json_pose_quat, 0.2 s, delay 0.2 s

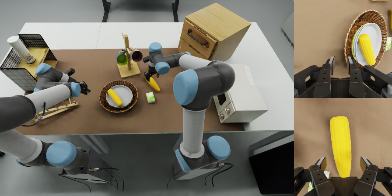R 550 -98 84, -1 0 -100, 45 -89 0, 68. L 414 357 127, 4 -55 -83, 6 -83 55, 26. Camera -193 -9 1022, 52 -3 -85, -4 -100 1
{"right": {"position": [0.550, -0.098, 0.084], "rotation": [0.001, -0.973, -0.232, 0.003], "gripper": 0.068}, "left": {"position": [0.414, 0.357, 0.127], "rotation": [0.288, 0.957, 0.034, 0.009], "gripper": 0.026}}

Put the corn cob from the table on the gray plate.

{"right": {"position": [0.554, -0.096, 0.078], "rotation": [0.001, -0.967, -0.256, 0.004]}}
